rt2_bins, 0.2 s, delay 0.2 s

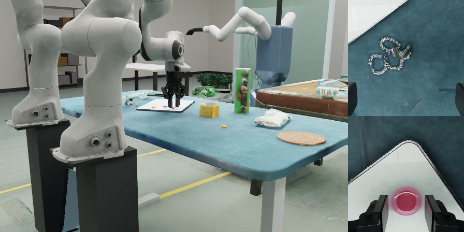R 538 63 35, -1 1 -100, -100 3 1, 33. L 422 290 227, 0 0 -100, -100 3 0, 85. Camera -483 -1158 326, 63 75 -22, 77 -64 0

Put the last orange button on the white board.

0 129 128 128 128 128 128 121 128 128 128 128 128 128 0
